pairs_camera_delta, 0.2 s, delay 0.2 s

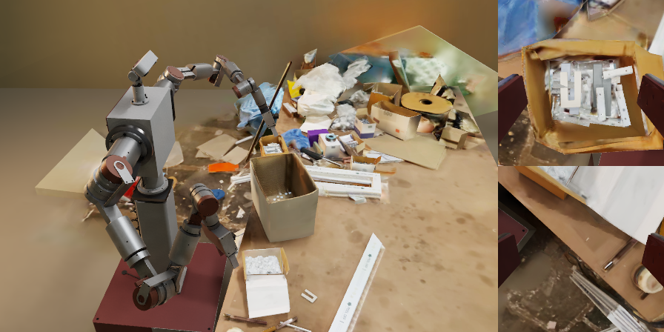R -72 323 1538, 29 80 53, 54 32 -78, 84. L 131 -188 2299, 39 72 57, 16 56 -81, 76. Camera 1311, 0 -83 -56

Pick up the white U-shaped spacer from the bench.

R: position x=+50 y=-6 z=-7 rotation rx=+5.3 ry=+9.6 rz=+5.1 | L: position x=-2 y=+3 z=+3 rotation rx=+0.1 ry=-0.2 rz=+0.0 grip=+1
